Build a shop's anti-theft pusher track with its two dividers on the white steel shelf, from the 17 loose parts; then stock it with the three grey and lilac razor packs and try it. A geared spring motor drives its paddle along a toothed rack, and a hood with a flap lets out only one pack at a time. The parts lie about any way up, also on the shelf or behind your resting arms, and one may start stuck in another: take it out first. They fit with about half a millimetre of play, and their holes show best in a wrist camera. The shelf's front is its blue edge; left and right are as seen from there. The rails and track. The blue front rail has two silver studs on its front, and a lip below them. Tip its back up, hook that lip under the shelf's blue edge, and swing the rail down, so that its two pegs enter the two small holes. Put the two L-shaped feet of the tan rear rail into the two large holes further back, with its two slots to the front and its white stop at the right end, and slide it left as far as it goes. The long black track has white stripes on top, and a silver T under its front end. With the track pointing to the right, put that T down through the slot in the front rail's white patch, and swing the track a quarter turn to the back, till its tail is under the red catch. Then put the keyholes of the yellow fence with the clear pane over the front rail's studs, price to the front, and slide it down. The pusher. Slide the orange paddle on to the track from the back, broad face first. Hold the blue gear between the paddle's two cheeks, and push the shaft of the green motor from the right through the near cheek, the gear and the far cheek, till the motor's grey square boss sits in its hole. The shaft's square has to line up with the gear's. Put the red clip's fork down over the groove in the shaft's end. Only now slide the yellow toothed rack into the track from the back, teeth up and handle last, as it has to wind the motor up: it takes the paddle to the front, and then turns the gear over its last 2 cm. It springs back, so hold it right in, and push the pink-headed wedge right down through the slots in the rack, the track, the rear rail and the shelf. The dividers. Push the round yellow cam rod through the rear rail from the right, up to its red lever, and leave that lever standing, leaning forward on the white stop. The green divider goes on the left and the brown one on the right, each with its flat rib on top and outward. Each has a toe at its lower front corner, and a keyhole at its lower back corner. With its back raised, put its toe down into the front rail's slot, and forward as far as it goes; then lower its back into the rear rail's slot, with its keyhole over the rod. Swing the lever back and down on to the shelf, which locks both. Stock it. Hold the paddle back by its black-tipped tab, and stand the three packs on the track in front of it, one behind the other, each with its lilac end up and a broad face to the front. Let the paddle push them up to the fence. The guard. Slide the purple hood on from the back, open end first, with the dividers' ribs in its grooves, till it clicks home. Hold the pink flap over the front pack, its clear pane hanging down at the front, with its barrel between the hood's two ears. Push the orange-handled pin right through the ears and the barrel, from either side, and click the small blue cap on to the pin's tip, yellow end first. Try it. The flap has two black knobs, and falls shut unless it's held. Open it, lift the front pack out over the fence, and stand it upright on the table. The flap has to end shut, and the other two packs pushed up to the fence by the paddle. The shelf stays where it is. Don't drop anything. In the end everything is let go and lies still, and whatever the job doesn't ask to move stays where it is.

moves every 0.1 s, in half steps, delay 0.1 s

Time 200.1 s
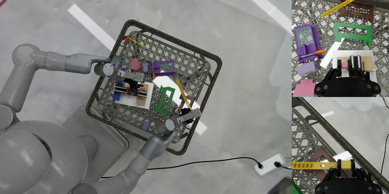C585 R573859261565569532543501410020e485817176 L501840298569571485480499402013e379777315

R505498512498464499490
R505498512497464497490
R505498512497464497490
R507498514497464497490
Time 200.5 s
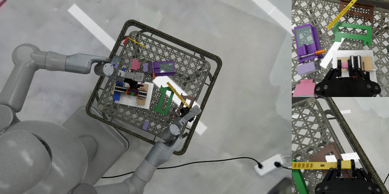C585 R571860266551569551569502428020e492811169 L501840298569571485480499402013e379777315

R508498515497464497490
R505498515498464496490
R504498517498464496490
R501500517497464497490
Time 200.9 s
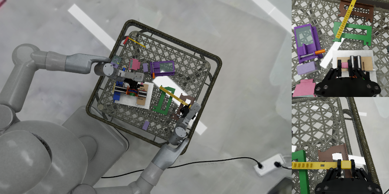C585 R570860270538569561585501447020e498804167 L501840298569571485480499402013e379777315

R499498520500464497490
R496498520500464497490
R490500515497474497490
R484498515498486499490
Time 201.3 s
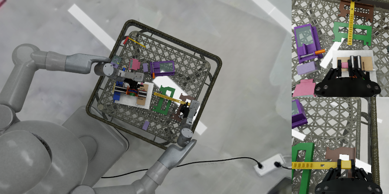C585 R568860274520570569596501472020e502798171 L501840298569571485480499402013e379777315

R481500513500490497490
R484502510500490497490
R485500508498490499490
R489502506498494499490
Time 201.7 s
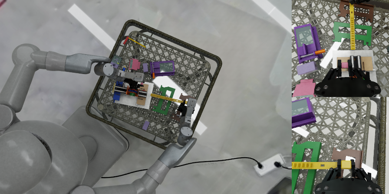C585 R564861276516569570597501477020e502797171 L501840298569571485480499402013e379777315

R492500506
R489500506
R489500504
R494500500
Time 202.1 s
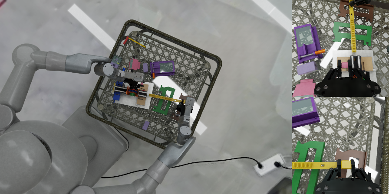C585 R562860277515570570598500479020e502797171 L501840298569571485480499402013e379777315

hold
hold
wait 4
R497502500
R493502499
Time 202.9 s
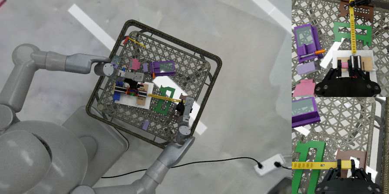C585 R562860277515570570598500479020e502798171 L501840298569571485480499402013e379777315

R492502501
R492500501
R493500502
R494500500
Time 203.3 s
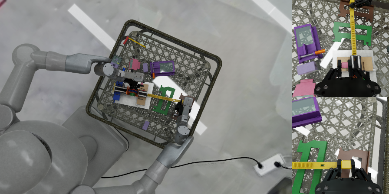C585 R560861277515570570598500479020e502798170 L501840298569571485480499402013e379777315

R494500500
R493500502
R489500504
R485500502
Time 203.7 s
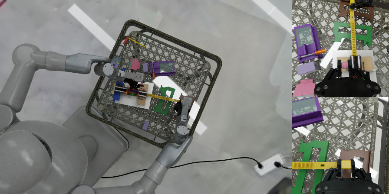C585 R559861277515570570598500479020e502799169 L501840298569571485480499402013e379777315

R486500504
R485502505
R483502504
R483500504
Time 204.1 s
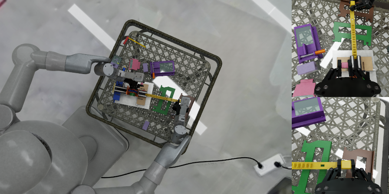C585 R556861278515570570598500479020e501799168 L501840298569571485480499402013e379777315

R486500504
R487500502
R487500502
R487500502
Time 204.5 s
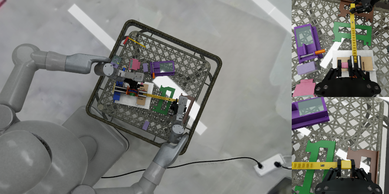C585 R554861278515570570598500479019e501800167 L501840298569571485480499402013e379777315

R486500504
R486500504
R486500504
R486500504
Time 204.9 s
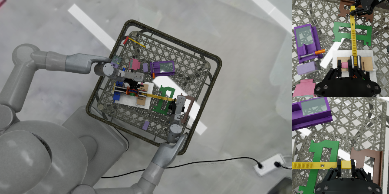C585 R551860279515570570598500479019e500801166 L501840298569571485480499402013e379777315

R486500504
R483500504
R483502504
R485502505
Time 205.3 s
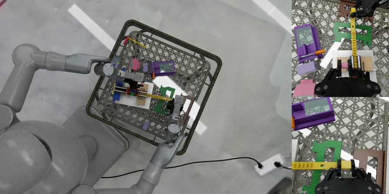C585 R548860279515570570598500479019e500802165 L501840298569571485480499402013e379777315

R486502504
R483500504
R483500504
R483500504
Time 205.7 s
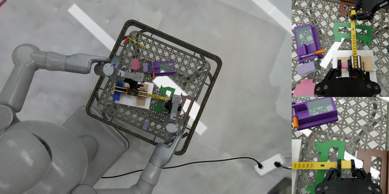C585 R546860280515570570598500479019e499802164 L501840298569571485480499402013e379777315

R483500504
R483502504
R485502505
R483502504
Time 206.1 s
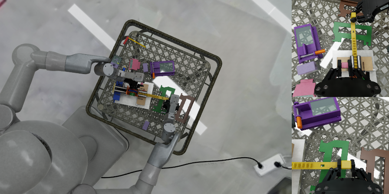C585 R544860280515570570598500479019e498803164 L501840298569571485480499402013e379777315

R483500504
R482502505
R482502505
R482502505
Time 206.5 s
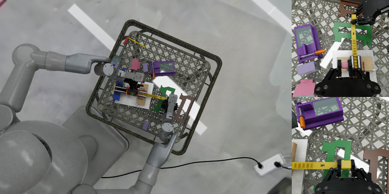C585 R541860280516570570598499479019e498804163 L501840298569571485480499402013e379777315

R479502506
R500500500500500500490
R500500500
hold
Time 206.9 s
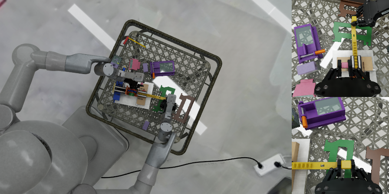C585 R540860281516570570598500478019e498804163 L501840298569571485480499402013e379777315

hold
hold
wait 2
R497500500
R495502503503498500490
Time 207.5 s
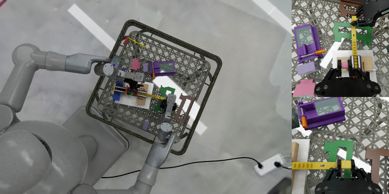C585 R540860281516570570598499478019e498804163 L501840298569571485480499402013e379777315

R489502504
R485502502
R483502504
R480502504
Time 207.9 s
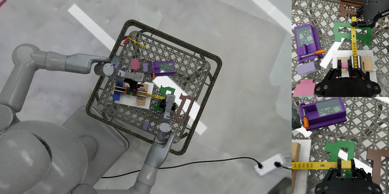C585 R539860281516569571598499478019e497805162 L501840298569571485480499402013e379777315

R480504504
R476504506
R476502506
R479502506
